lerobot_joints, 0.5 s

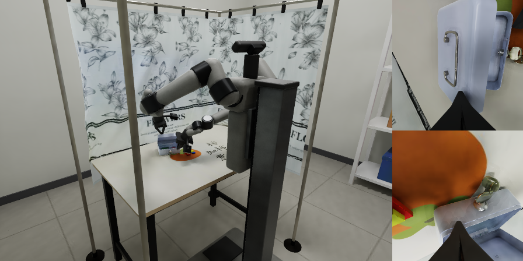R joints -38 27 -82 -107 -77 22 -59, 410 72 48, 54 17 -82, 29 88 38, 0. L joints -47 46 -53 -99 -17 12 -65, 504 119 125, 12 -24 -96, -90 38 -21, 0. Camera -625 811 618, 72 -61 -34, -65 -76 0
{"right_j1.pos": -38.4, "right_j2.pos": 26.5, "right_j3.pos": -82.2, "right_j4.pos": -106.5, "right_j5.pos": -76.9, "right_j6.pos": 22.1, "right_j7.pos": -59.0, "right_grip.pos": 0, "left_j1.pos": -46.7, "left_j2.pos": 45.7, "left_j3.pos": -53.0, "left_j4.pos": -98.8, "left_j5.pos": -17.2, "left_j6.pos": 12.0, "left_j7.pos": -65.5, "left_grip.pos": 0}

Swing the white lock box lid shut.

{"right_j1.pos": -43.4, "right_j2.pos": 41.6, "right_j3.pos": -87.7, "right_j4.pos": -125.2, "right_j5.pos": -77.9, "right_j6.pos": 26.8, "right_j7.pos": -61.4, "right_grip.pos": 56, "left_j1.pos": -45.0, "left_j2.pos": 48.9, "left_j3.pos": -55.0, "left_j4.pos": -101.6, "left_j5.pos": -16.8, "left_j6.pos": 12.6, "left_j7.pos": -63.1, "left_grip.pos": 0}
